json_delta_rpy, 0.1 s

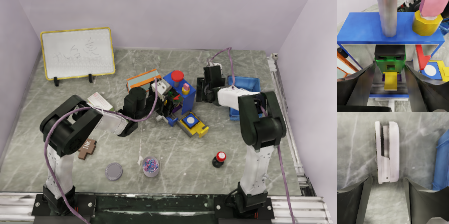R 464 -217 23, 68 -5 -73, -1 -100 5, 61. L 395 -51 104, 65 -75 -15, -76 -65 -1, 58. Camera -175 -14 938, 52 -3 -86, 1 -100 4

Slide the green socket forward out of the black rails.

{"right": {"position": {"x": -1.6, "y": -0.3, "z": 2.2}, "rotation": {"roll": -0.2, "pitch": 0.2, "yaw": 0.0}, "grip": 0.68}}
